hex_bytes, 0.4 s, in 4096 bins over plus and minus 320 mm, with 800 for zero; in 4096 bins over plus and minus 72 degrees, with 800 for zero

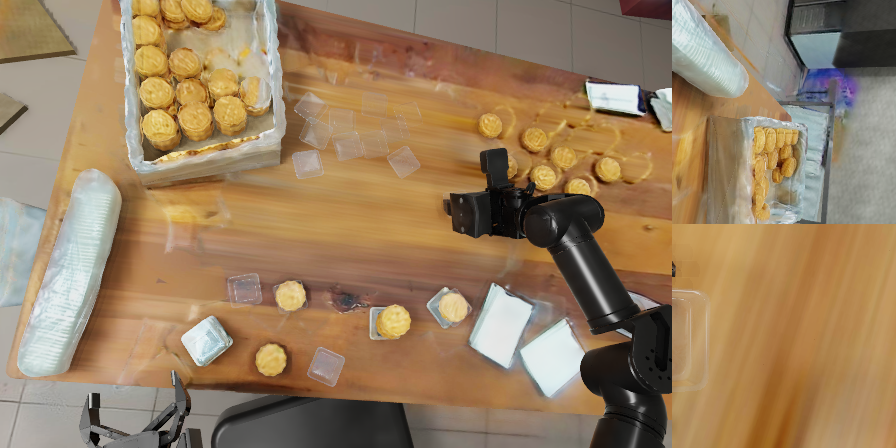R 490 933 265, -7 94 34, 98 0 21, 70. L -169 716 -89, -22 25 94, 97 -2 24, 105. Camera 948, 19 96 20, 98 -19 0

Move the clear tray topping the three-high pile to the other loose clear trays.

8047FF7C680080080050C800800800800800800000
